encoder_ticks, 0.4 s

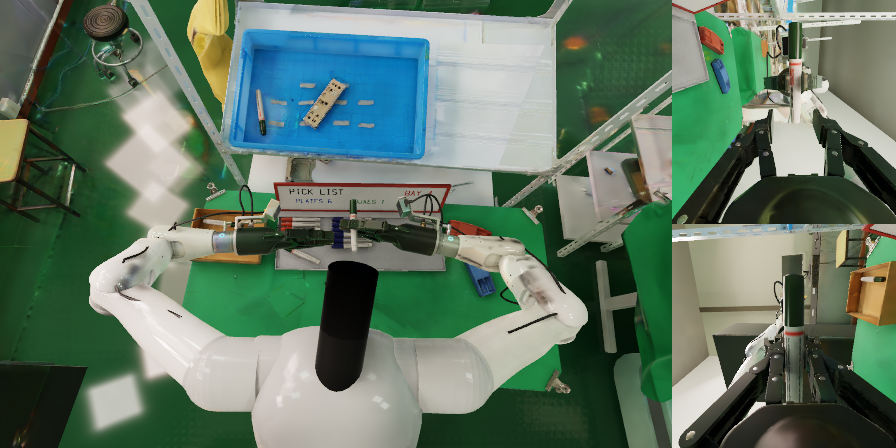R joints 77 -32 -79 68 1 -72 54, 353 -19 327, 20 98 0, 0 0 -100, 16. L joints -101 34 120 -62 -17 83 -42, 318 19 323, 6 -100 -2, -1 -2 100, 46. Camera 32 10 1247, 33 -1 -94, 1 -100 1
2920,1686,1147,2825,2062,1230,2664,16,897,2429,3408,1342,1857,2996,1565,46

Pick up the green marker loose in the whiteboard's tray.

3001,1607,1123,2639,2008,1052,2720,0,797,2473,3420,1470,2000,3063,1623,47
